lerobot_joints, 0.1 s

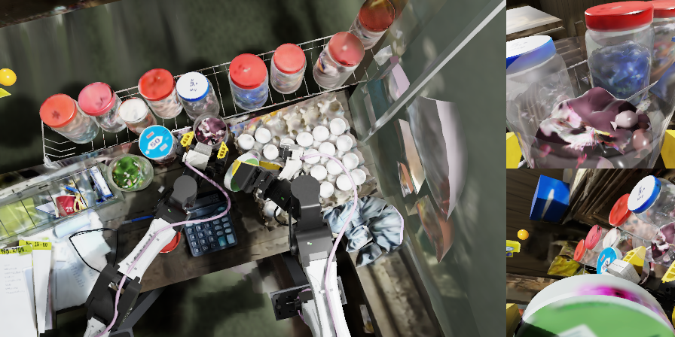R joints -3 77 65 -17 -35 51, 400 -237 294, 74 54 -40, -10 -51 -85, 91. L joints -45 146 99 31 -11 -2, 506 -139 77, 81 -52 -27, -54 -84 -2, 83. Camera 350 -231 1235, 4 -1 -100, -24 -97 0
{"right_j1.pos": -2.8, "right_j2.pos": 77.1, "right_j3.pos": 64.9, "right_j4.pos": -17.2, "right_j5.pos": -35.0, "right_j6.pos": 51.0, "right_grip.pos": 96, "left_j1.pos": -44.5, "left_j2.pos": 146.1, "left_j3.pos": 99.1, "left_j4.pos": 30.8, "left_j5.pos": -11.5, "left_j6.pos": -1.9, "left_grip.pos": 88}

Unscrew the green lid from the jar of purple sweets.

{"right_j1.pos": -2.8, "right_j2.pos": 77.1, "right_j3.pos": 64.9, "right_j4.pos": -17.4, "right_j5.pos": -35.0, "right_j6.pos": 50.9, "right_grip.pos": 54, "left_j1.pos": -44.5, "left_j2.pos": 146.2, "left_j3.pos": 99.1, "left_j4.pos": 31.0, "left_j5.pos": -11.5, "left_j6.pos": -2.0, "left_grip.pos": 47}
